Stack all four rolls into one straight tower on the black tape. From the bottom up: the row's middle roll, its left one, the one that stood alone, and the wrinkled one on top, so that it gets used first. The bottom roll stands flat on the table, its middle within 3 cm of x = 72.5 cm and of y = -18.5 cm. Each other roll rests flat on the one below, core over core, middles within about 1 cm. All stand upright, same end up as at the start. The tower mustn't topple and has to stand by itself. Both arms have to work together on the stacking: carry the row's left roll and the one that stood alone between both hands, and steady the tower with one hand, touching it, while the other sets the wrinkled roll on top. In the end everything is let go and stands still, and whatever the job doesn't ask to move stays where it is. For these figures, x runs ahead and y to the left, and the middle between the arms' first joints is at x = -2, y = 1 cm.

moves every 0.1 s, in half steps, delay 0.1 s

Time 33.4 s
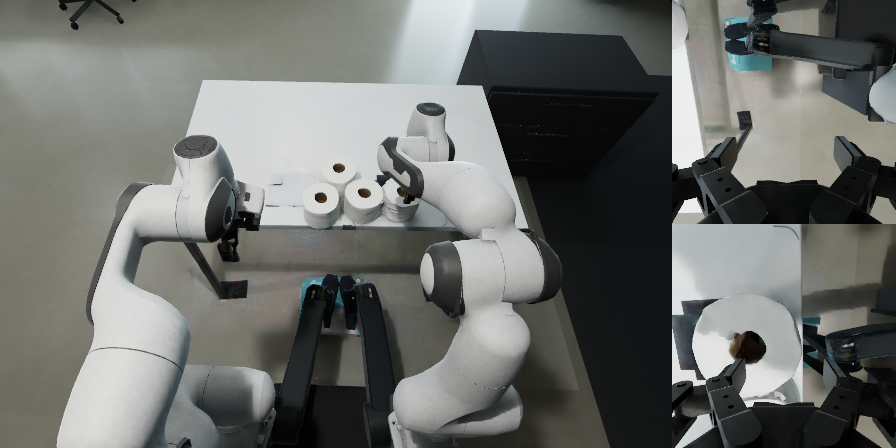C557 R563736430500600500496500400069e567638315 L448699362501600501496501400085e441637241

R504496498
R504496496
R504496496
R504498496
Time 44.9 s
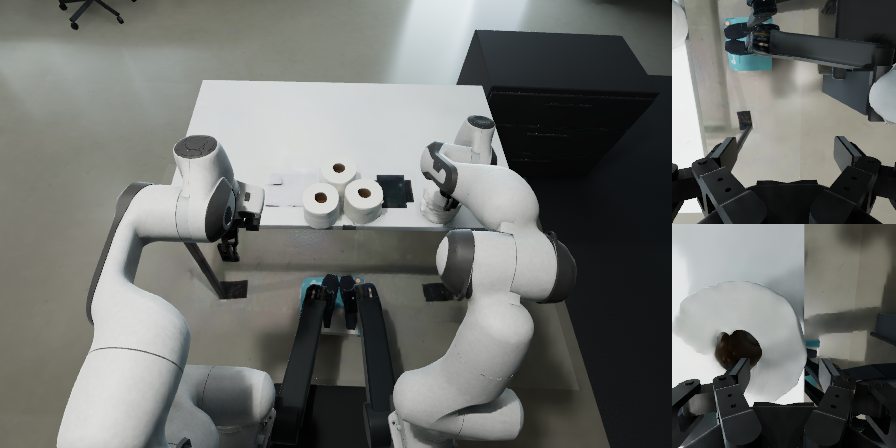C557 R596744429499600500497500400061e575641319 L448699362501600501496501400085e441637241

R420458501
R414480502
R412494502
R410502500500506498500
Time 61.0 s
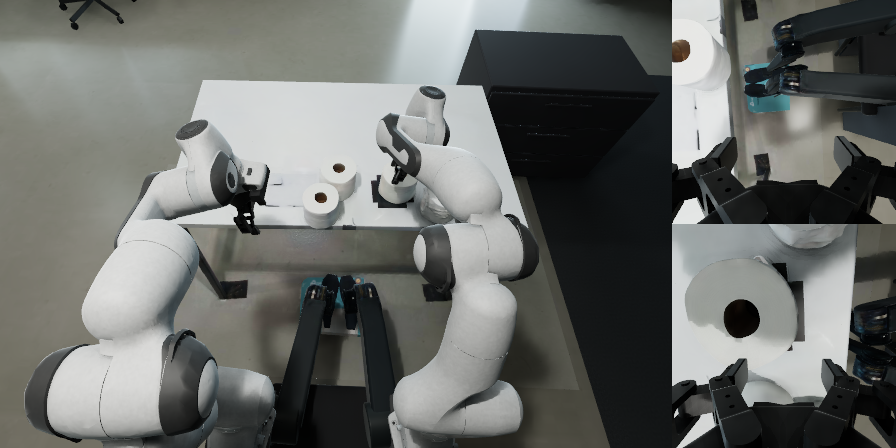C557 R554736449485599503493502400068e568649329 L457714389527596500491503400085e439628272

R462494474507502518500 L525530579501506482500
R460500471507502518500 L524534585501506482500
R454504467509504519500 L528534588501508480500
R443508462510504523500 L531536598502508476500
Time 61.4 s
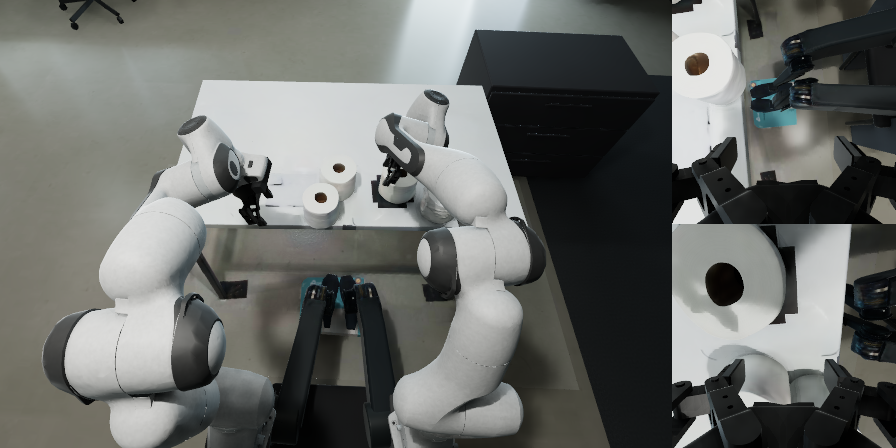C557 R546734446473596506491504400070e568646325 L460718399536593499489503401085e440628284

R462508466507504518500 L523530581503506482500
R461508462507504518508 L522534585503506482500
R457506463509504519508 L526536590503506480500
R447506461512504523507 L531536598505508478500
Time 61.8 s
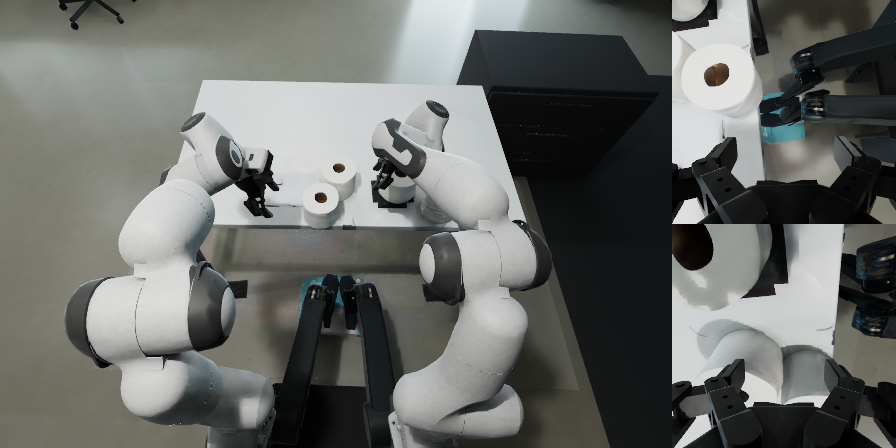C557 R537735442462592509489505401074e568643321 L463723409544590499487505401085e441629296

R464508468509504515500 L521530579503506484500
R462508464507504516500 L521534581501506482500
R456506465507504518500 L526534584501508480500
R447506461509504521500 L528536592500508476500
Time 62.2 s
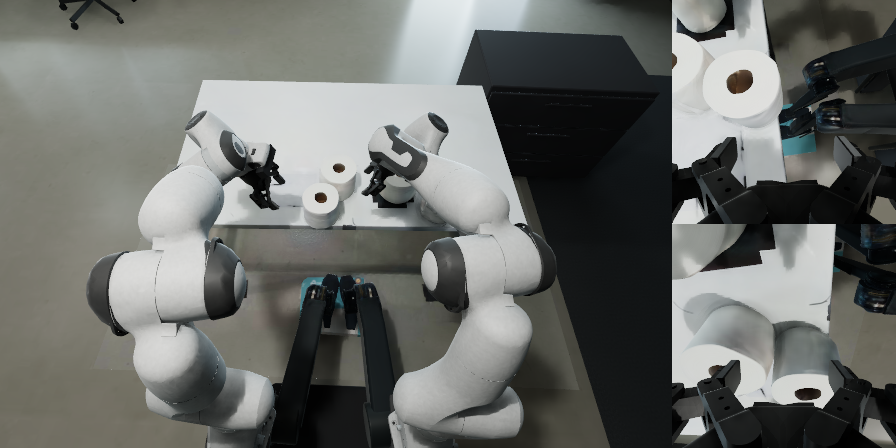C557 R529735438452587513487507401078e568640318 L467728419551586499486507401085e443633308

R466508470509504513500 L519528575501508482500
R470514470507504512507 L519534571501506484500
R472516474507504512507 L520532563501506484500
R470518478507504512506 L524528559503506482500
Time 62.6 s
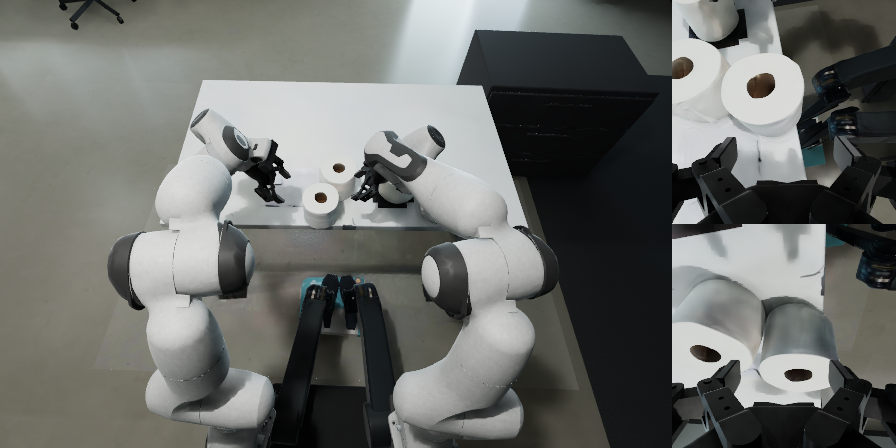C557 R521735434443581516484508402081e567639315 L470733429557582497484508402085e444638319

R477518480507504508500 L522526553503506484500
R483520485506504504500 L521526543503504486500
R487518489504502502500 L518522535501504490500
R491518491 L518518527501504490500
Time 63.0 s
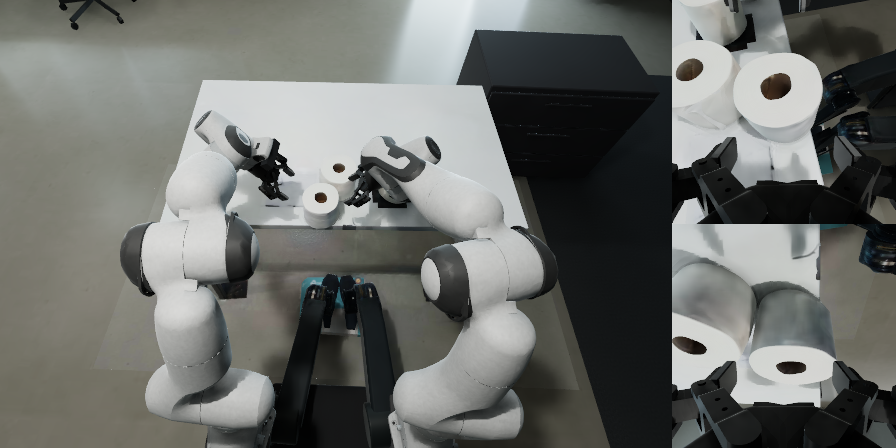C557 R516737431439577518483509402084e566638315 L472737434561579496483508402085e444642325

R494518494504502502500 L518514523503504490500
R494518496 L515514521503504490500
R498518498 L511510517503502492500
R500520500 L511512515503502492500
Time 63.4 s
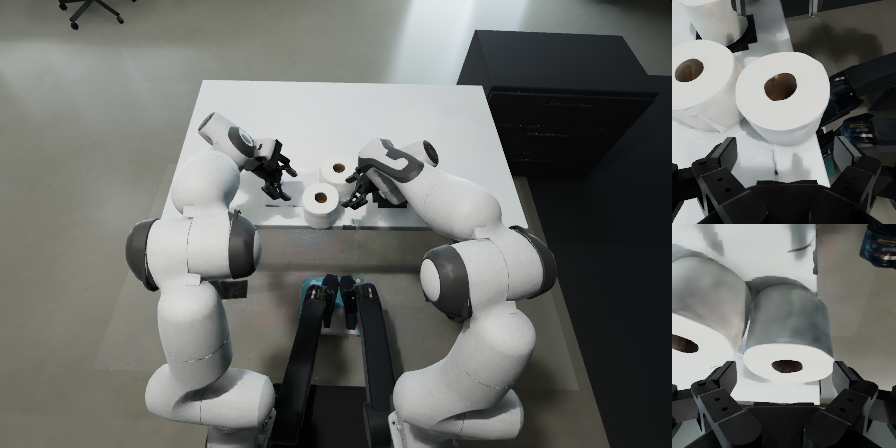C557 R513739430438576518483509402084e566638315 L474740435562578496482509402085e445644328

R498524502 L513512515504502494500
R500522504 L511510515504502494500
R500520504 L509508515504500494500
R502518506 L507504516504500494500
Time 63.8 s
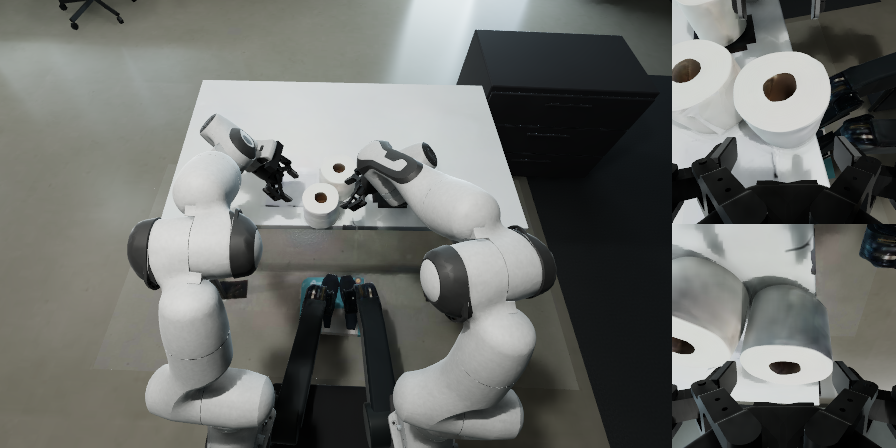C557 R513739430438576518482509402084e566638315 L475741435563578495482508402085e445644329

R502518506 L505504516504500494500
R502516506 L505502516504500496500
R502516506 L505502516504500496500
R502516506 L505504516
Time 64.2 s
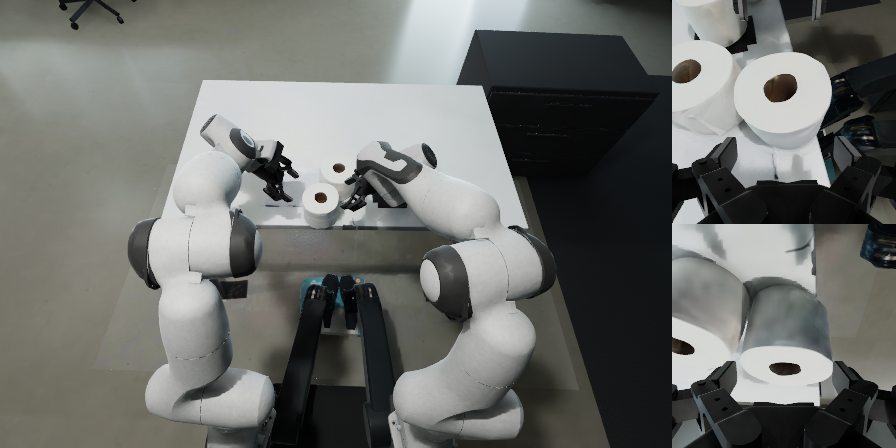C557 R513740430438576519482510402084e566638315 L475741436563577495482509402085e445644329

R502512504 L503504512
R502508504 L501504508
R502502504 L500502504
hold
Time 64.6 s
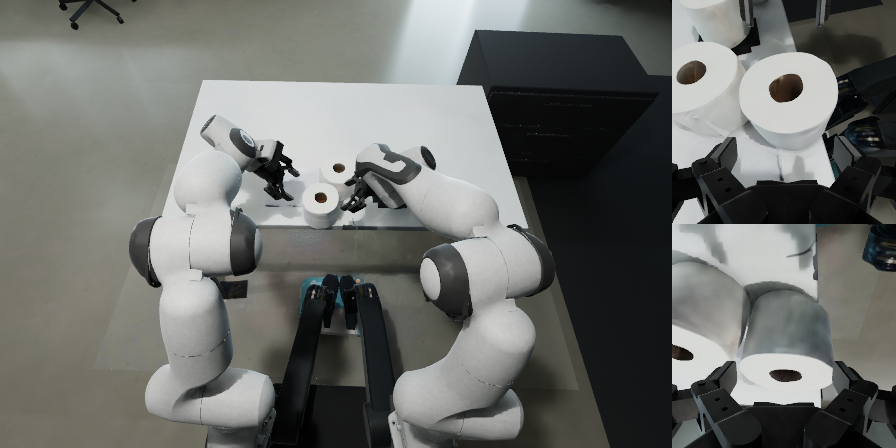C557 R513742430439576519482510402084e566639316 L476742437564576496482510402085e445645330

R498496502
R496496502
R496496502
R498496502
R500496502
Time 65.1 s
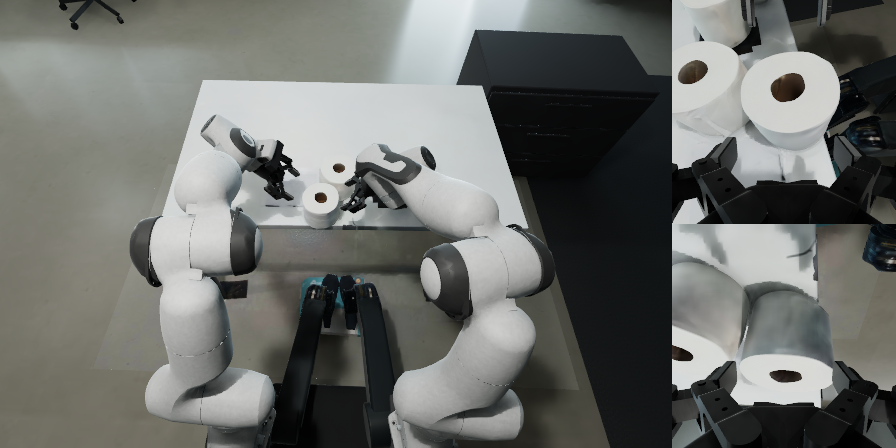C557 R513742430438576520482511402084e566639316 L476742438564576496482510402085e445646331

R500496502
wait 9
R500508500 L502506496
R498514500 L502512496
R496534500 L506532496
R494554500 L510550497
R492580503 L516574497
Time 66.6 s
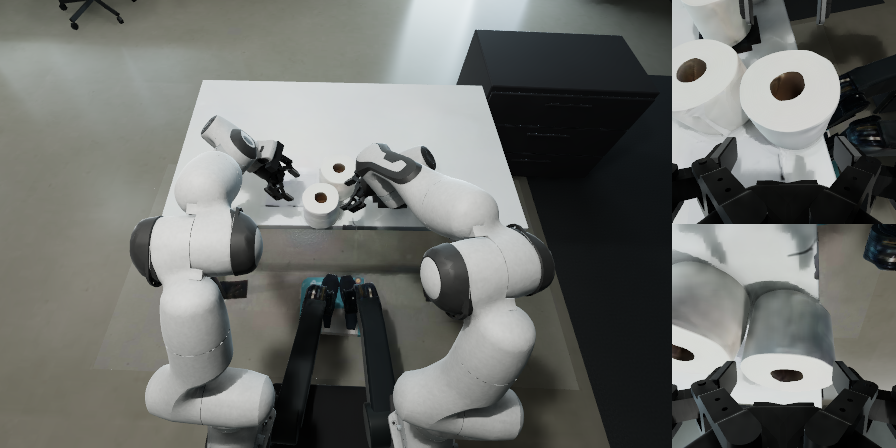C557 R513743431438576520482510402084e566640317 L476743437564577496482510402085e445646331

R488596503 L520594501
R480598503 L522598503
R474592506 L526596502
R466568508 L532574504
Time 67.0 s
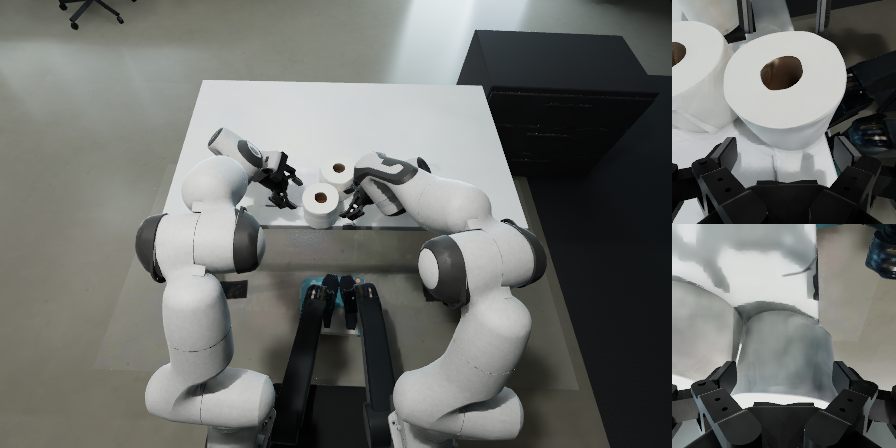C557 R512755430438576519481509402084e567643322 L478754436564577496483510402085e446648333

R459546515 L536554502
R451524519 L544532501
R445512522 L548520499
R447506520 L548512497
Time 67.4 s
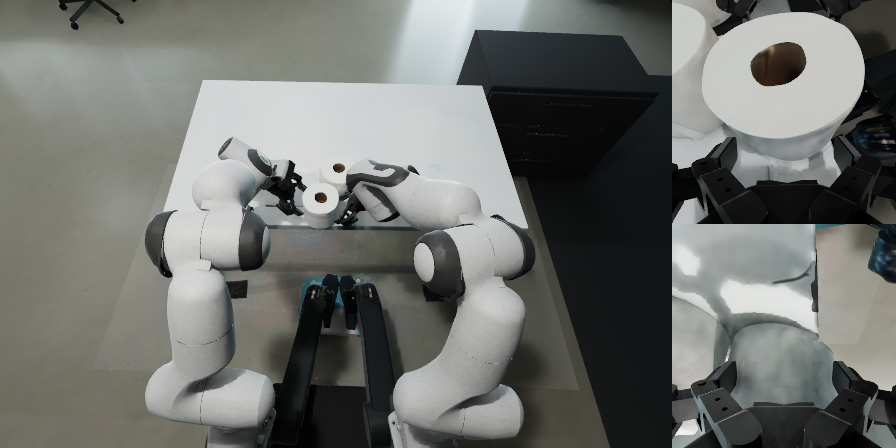C557 R508762431438576519482509402084e566647327 L484761436564577496482510402085e447651336

R447504518 L544510495
R447504510 L544508493
R444504506 L548508493
R448496503 L546500491
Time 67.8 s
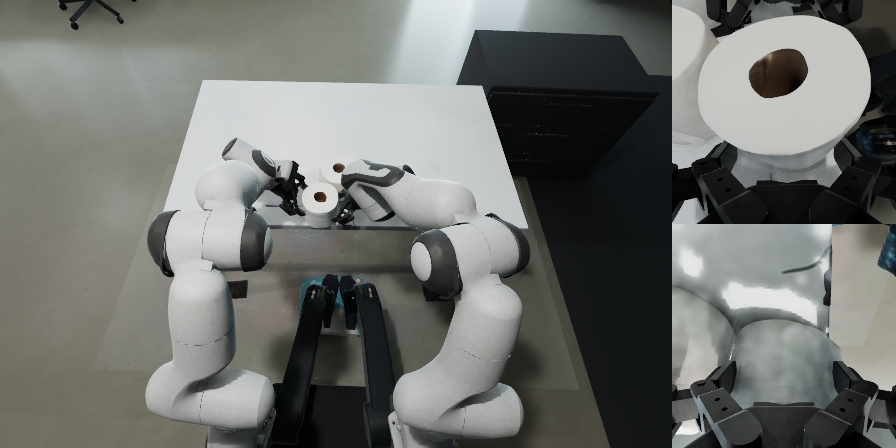C557 R506762433439577521481511402084e565648328 L485762436563577497482511402085e448651336

R452488501 L544492491
R456470501 L538474492
R462454499 L534458492
R464448498 L532452492
R468446494 L529450488496502496500
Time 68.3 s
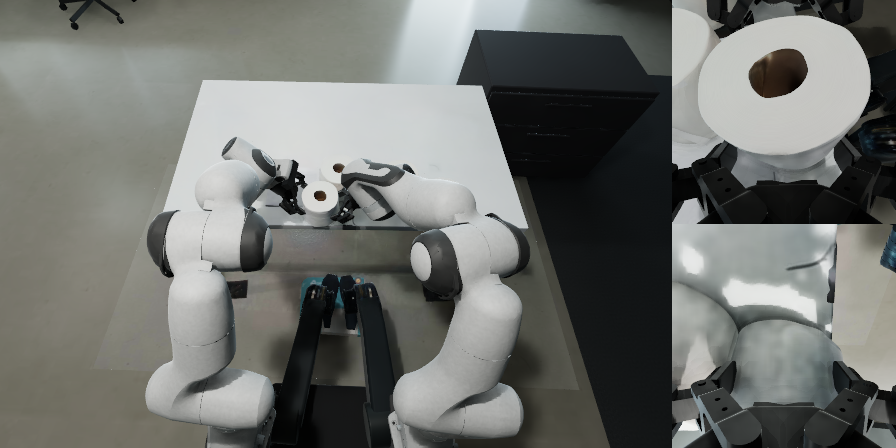C557 R506761434439576522481512403084e565648328 L485760437563578498483512402085e448650336

R467454490 L529462484494502496500
R467466486 L529476480492502497500
R467476484494496500500 L529486478492504497500
R467482484494496500500 L529492478490504497500
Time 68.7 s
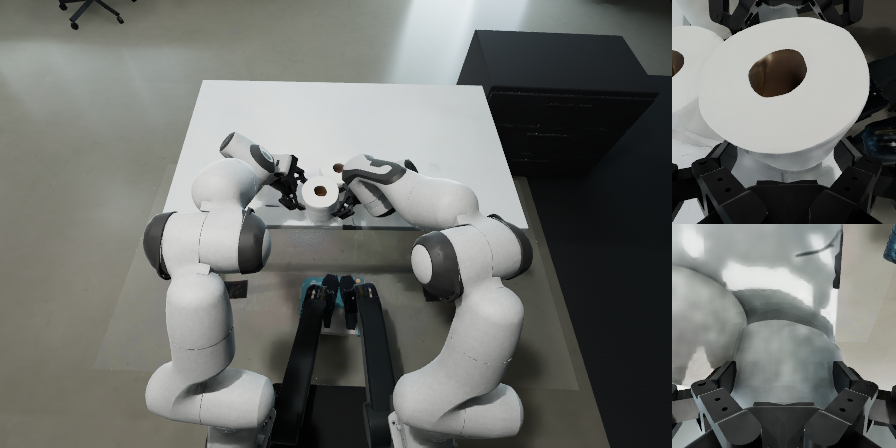C557 R506757435439576523480513403084e565647326 L485756438564577500483514402085e448649334

R467484484494496500500 L529492478490504497500
R467484484494496500500 L529492478492504497500
R467484484496496500500 L529492478492504497500
R467484484496496500500 L529492480492504497500
R467472482496496500500 L528482476492504497500
R467462480496496500500 L528472474492504497500
R466432472496496500500 L528442466492504497500
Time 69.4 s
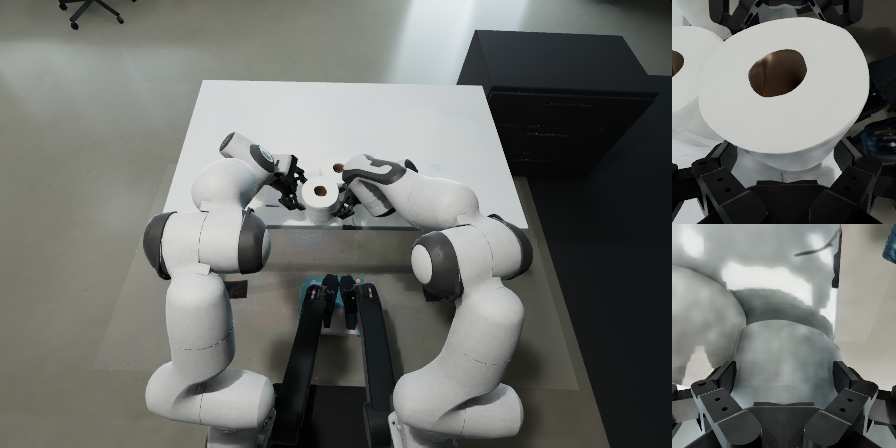C557 R506757435438576522480512403084e565646326 L485755438564577500483514402085e448648333

R468404464494496500500 L529416460490504497500
R477374457494496498500 L539388451490502499500
R489358451494494498500 L550374445490502499500
R515362455496492496500 L577378447490500501500
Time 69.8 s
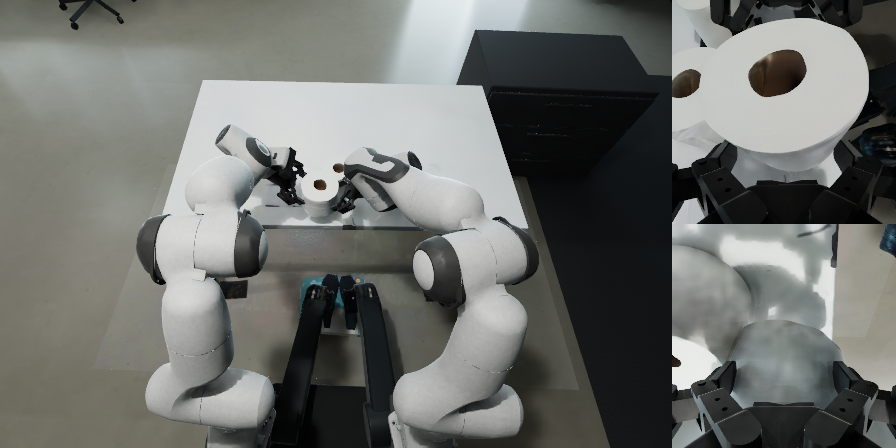C557 R506746434438575522481512403084e565643321 L485745438565576501484514402085e447645329

R539376459496492496500 L601392451490500501500
R558412474494492496500 L618426466490500501500
R565442488494492496500 L627456480490500503500
R560466498494492496500 L620480492490500503500
